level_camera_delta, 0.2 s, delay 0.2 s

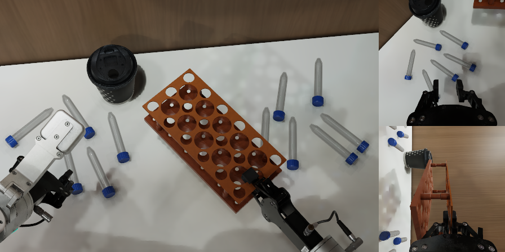R 91 807 288, -63 -1 78, 1 -100 0, 4. L -203 815 304, 17 77 61, 79 26 -55, 29. Camera 970, 0 91 42, 100 0 0

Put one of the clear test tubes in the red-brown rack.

R525477484500467499496 L483507504502530517499
